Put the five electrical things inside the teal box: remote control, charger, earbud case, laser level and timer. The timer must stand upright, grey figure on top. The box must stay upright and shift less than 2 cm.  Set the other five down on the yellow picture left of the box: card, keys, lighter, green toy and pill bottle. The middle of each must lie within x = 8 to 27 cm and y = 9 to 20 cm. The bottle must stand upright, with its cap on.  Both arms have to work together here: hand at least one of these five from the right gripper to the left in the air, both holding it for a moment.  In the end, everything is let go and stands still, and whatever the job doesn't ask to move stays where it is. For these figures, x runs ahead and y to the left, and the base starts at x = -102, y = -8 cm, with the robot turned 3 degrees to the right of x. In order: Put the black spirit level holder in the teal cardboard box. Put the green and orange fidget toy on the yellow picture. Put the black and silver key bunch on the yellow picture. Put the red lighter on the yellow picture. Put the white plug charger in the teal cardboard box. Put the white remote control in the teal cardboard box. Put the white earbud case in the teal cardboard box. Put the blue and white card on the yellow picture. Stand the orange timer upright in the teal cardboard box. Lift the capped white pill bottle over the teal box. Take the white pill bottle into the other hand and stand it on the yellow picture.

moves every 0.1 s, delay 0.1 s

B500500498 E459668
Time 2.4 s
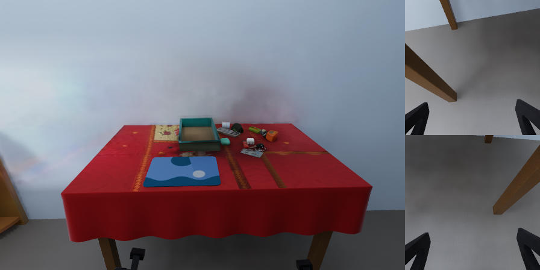C523 R587692363506563577599488503089e581657213 L442684368491559581599516499089e451657216 E499526

E460669
E480625
E500552
E500508
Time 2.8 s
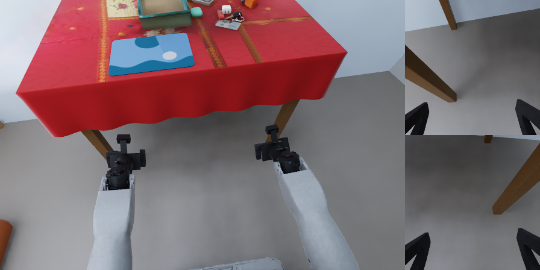C556 R566689364495563577598488517089e582654214 L422681348480559578598516513090e453654198 E492555

hold
R501498499500495498500 L501498497500502500500
R501495498500490495500 L502496494500505499500
R507490496499481489500 L503488487501510498500
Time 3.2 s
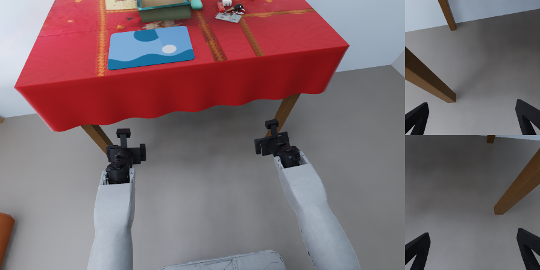C557 R569686365492564577597487520089e588651215 L427677350482558579598515511090e454651199 E492556

R511485494499474486500 L503486480501514497500
R514480491498464481500e602468522 L504482475501518497500
R516476489498455477500e618452533 L504480472501520498500
R516472487498447472500e628435544 L502478473501519498500
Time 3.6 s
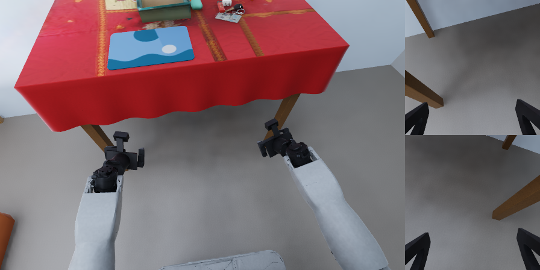C557 R570683363482566573588477543089e606647218 L432670343504558582599508489090e442648191 E492556

R517465485498438468500e634419556 L502478473501519498500
R519464484497435466500e629411561 L505480474501519497500
R523468482497439467500e616412558 L502489484501511499500
R527468478496434464500e611405562 L501489485501510499500
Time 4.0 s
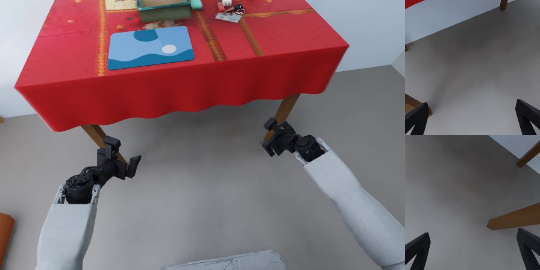C557 R569677362469568566568467566089e625639225 L434662333528555579593504464090e426642183 E492556

R529472478496441466500e595412555 L503493490501507499500
R533471476495437463500e588408557 L507486484501513498500
R537468475495433461500e578408559 L505482477501517497500
R541465475496428458500e566411559 L506481474501519497500
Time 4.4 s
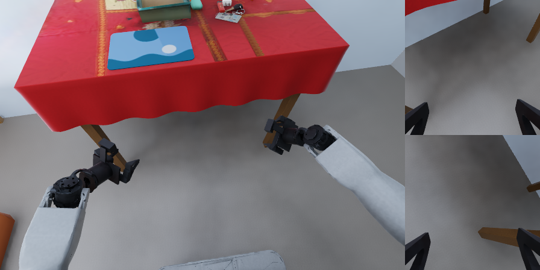C557 R568672360458574553533458585089e641626235 L437657328542553574587501450090e419638179 E492556

R544463477497428457500e554417557 L500481478501516499500
R545467483498442463500e541432546 L502491487500510499500
R545465486498442463500e529442543 L502495493500505499500
R541465487498441464500e518452540 L503496494500505499500
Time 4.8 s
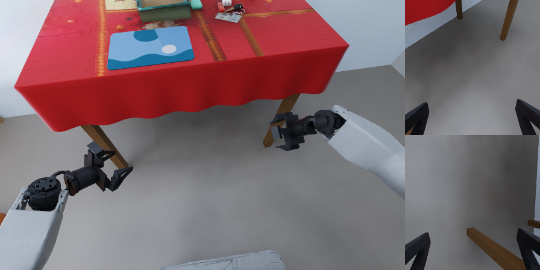C557 R572665354458586527472459587089e652611247 L436650321556551566576501435090e409631177 E492556

R536462490499441466500e509462539 L502498495500504499500
R531461491500439467500e503468537 L500500498
R527462494500443469500e501472534
R522464497501449473500e500473531
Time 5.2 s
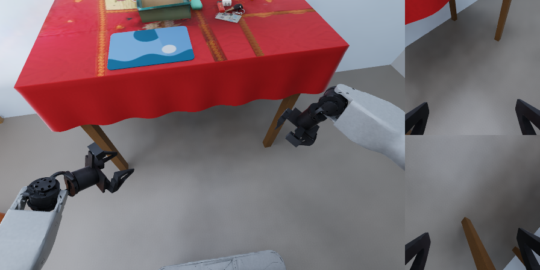C557 R579657348476597505420477556089e655601257 L438649319559550563573499432090e408630176 E492556

R517470501502461479500e501475525
R512475502502471485500e503477519
R507483504502485492500
R503490505501496498500
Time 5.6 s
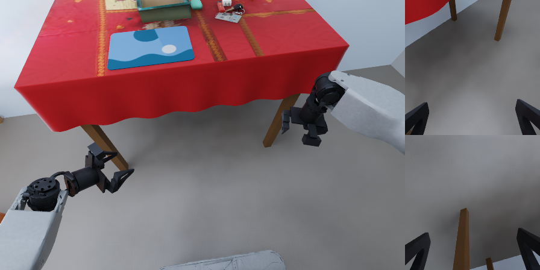C557 R584649347498600499401498515089e656594265 L438650319559550563573499432090e408630176 E492556

R502497502
hold
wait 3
R500494500e500493500 L500493500e500493499
R500487500e500486500 L500486500e500486499
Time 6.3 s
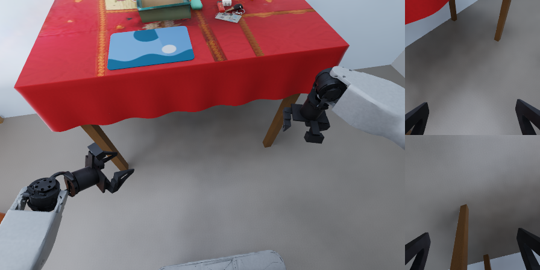C557 R584647347499600500401499513089e656592266 L438649319559550563573499432090e408630176 E492556

R499479500e500481500 L499479500e500481499
R500476502e500478500 L500478500e501478499
R501475502e500476499 L500477500e502476499
R499476500e500477500 L500476500e501476499
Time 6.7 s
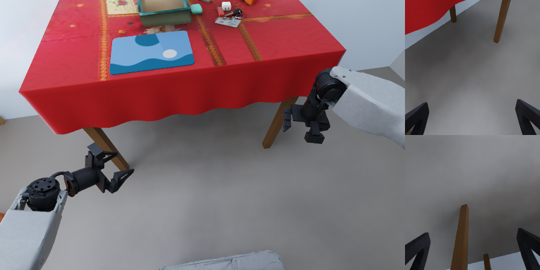C557 R580646353499600499401499513089e652590272 L434648325559550563573499432090e404628182 E492556

R499477500e500478500 L500477500e501477499
R499477500e500478500 L501477500e501477499
R499477501e500478500 L501477500e501477499
R499476501e500478500 L500477500e501477499
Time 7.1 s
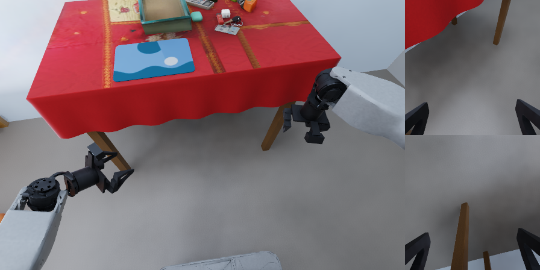C557 R582649350499600499401499513089e654594269 L436651322559550563573499432090e405632179 E492556

R499476500e500478500 L500477500e501477499
R499477500e500477500 L500477500e501477499
R499477500e500477500 L500477500e501477499
R499477501e500477500 L500477500e501477499
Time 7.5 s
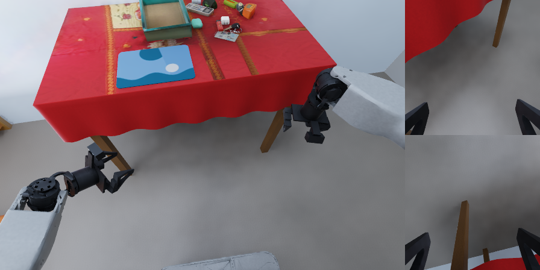C557 R585647350499600500401499514089e656592267 L438649323560550563572499431090e406630181 E492556

R499477501e500478500 L501477500e500478499
R499476501e500478500 L501477500e500478499
R500477502e499478500 L500478500e501477499
R500476501e499476499 L500477500e502474499
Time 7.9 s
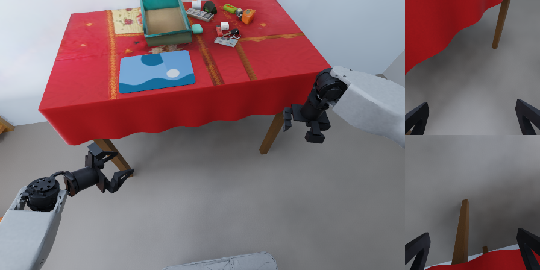C557 R580640348499600499401499513089e652584267 L434641320559550563573499432090e403622177 E492556

R499475500e499476499 L500476500e501474499
R498477500e500477500 L500476500e500476499
R498478500e499478500 L500476500e500477499
R498477501e499478500 L500477500e500477499
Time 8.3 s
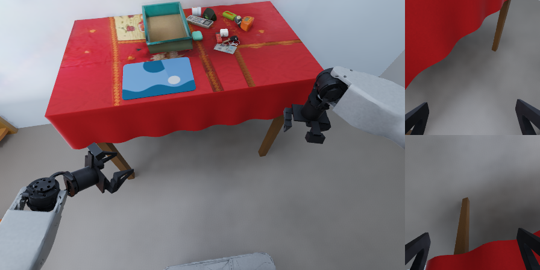C557 R580648350499600499401499513089e652593268 L434650322559550563573499432090e403630179 E492556

R499477501e499478500 L500477500e500477499
R498476501e499477500 L500476500e500477499
R498477500e499478500 L500477500e500477499
R498477501e499478500 L501477500e500477499
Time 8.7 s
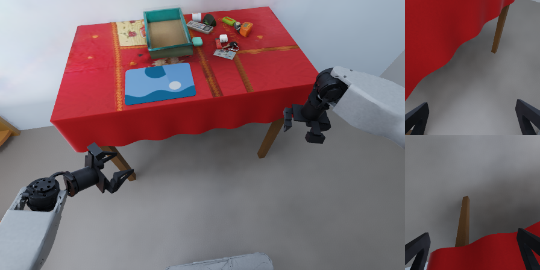C557 R583645351499600499401499514089e654590269 L436648324560550563573499431090e405628181 E492556

R498477501e499478500 L500477500e500477499
R498477500e499478500 L500477500e500477499
R497477500e499478500 L500476500e500477499
R498477500e499478500 L500477500e500477499
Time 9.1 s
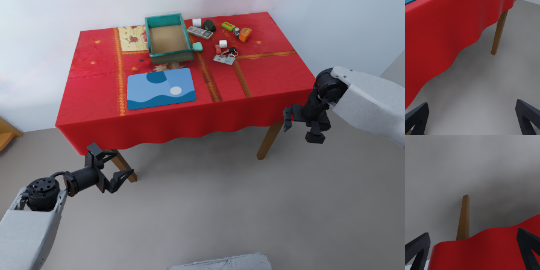C557 R582647349499600499401499514089e653592267 L435649323560550563573499431090e404630180 E492556

R498477500e499477500 L500477500e500477499
R498477501e499477501 L500477500e500477499
R498477501e499477501 L500476500e500477499
R498476501e499478500 L500477500e500477499
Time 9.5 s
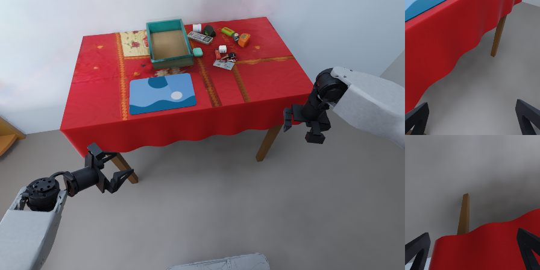C557 R582646350499600499401499513089e654591268 L435648322559550563573499432090e405629179 E492556

R498477500e499478500 L500477500e500477499
R498477501e499478500 L501477500e500477499
R498477501e499477500 L500477500e500477499
R498476501e499477500 L500476500e500477499
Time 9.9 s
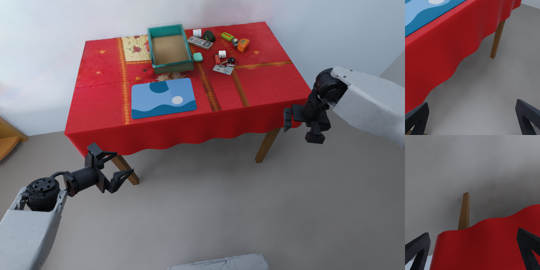C557 R580645345499600499401499513089e651590263 L433647317559550563573499432090e402627174 E492556

R498476501e499477500 L500476500e500477499
R498476501e499478500 L500477500e500477499
R498476501e499478500 L500477500e500477499
R498477500e500478500 L500477500e500477499
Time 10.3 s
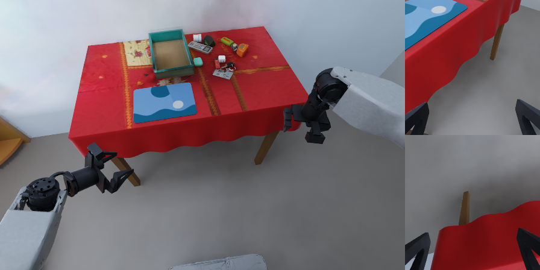C556 R581644351499600499401499513089e653589270 L435646322559550564574499432090e405627179 E492556

R498477500e499478500 L500477500e500477499
R498477501e499478500 L501477500e500477499
R498477501e499477501 L500477500e500477499
R498477501e499477500 L500476500e500477499
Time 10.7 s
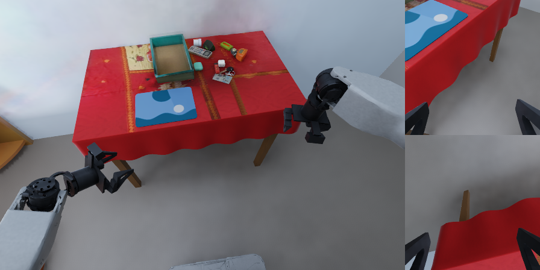C557 R584649351499600499401499513089e655594269 L437651323559550563573499432090e407632180 E492556

R498476501e499477500 L500476500e500477499
R498476501e499478500 L500477500e500477499
R498476501e499478500 L500477500e500477500
R498477501e500477500 L500477500e500477499
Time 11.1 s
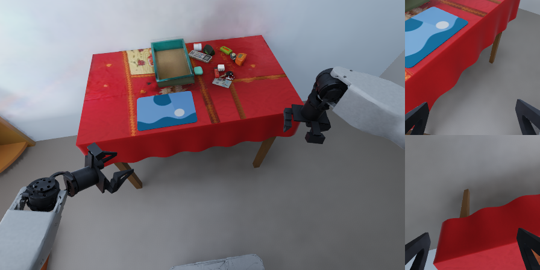C557 R579647348499600499401499514089e650592266 L432649321560550563573499431090e401630178 E492556

R497476501e499477501 L500477500e500477500
R498476501e499477500 L500477500e500477499
R498476501e500478500 L500476500e500477499
R498476501e499478500 L500476500e500477500
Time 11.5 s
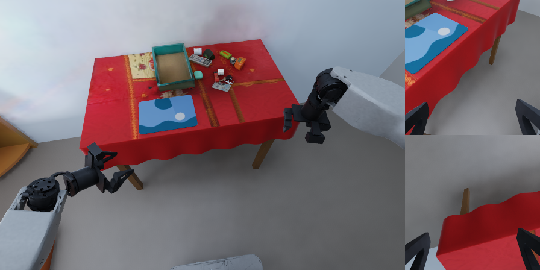C557 R583646348499600499401499513089e655591267 L437648320559550564574499432090e407629177 E492556

R498479501e500480500 L500479500e500480499
R498486500e500487500 L500486500e500486500
R499492502e499493500 L501494500e501492499
R500497501e499496499 L501498500e502495499
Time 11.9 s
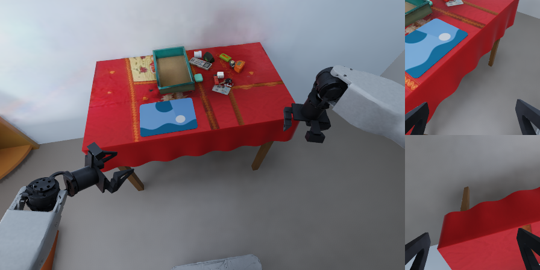C557 R580645346499600500401499514089e652590264 L434647318560550563573499431090e403629176 E492556

R500497501e499497499 L500498500e502495499
R500497501e499497499 L499497500e502495499
R500497501 L500498500
R500497501
R500497501 L500498500
R500497500 L499497500
R500498500 L500497500
hold
L500498500
R499498500
hold
R499498500
R499498500
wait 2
R500498500
L500498500 B505501500
L500498500 B510503501
B514504501
L500498500 B518505501
L500498500 B519506500
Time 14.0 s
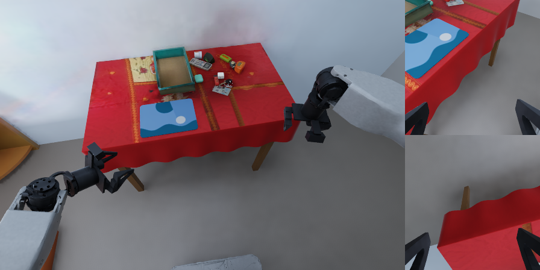C557 R581645347500600500401500514089e652590265 L434648319560550563573499431090e402629176 E492556

L500498501 B519507500
L500498500 B519507501
L500497500 B519507501
L500498500 B519507500
